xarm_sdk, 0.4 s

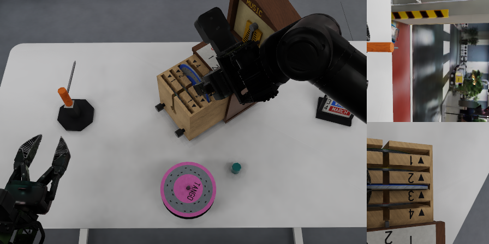R 561 -45 191, 43 30 -85, 57 -82 0, 4. L 432 300 170, 98 -10 -15, -10 -99 -1, 45. Camera 139 -4 858, 44 1 -90, 0 -100 -1
right.set_servo_cartesian([560.6, -44.7, 190.9, 179.8, -31.6, 34.9])
right.set_gripper_position(35)
left.set_servo_cartesian([431.8, 300.4, 170.1, -176.7, -81.5, -9.0])
left.set_gripper_position(404)

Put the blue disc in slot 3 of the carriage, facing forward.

right.set_servo_cartesian([558.7, -42.8, 181.9, 179.7, -31.7, 35.4])
right.set_gripper_position(0)
left.set_gripper_position(401)
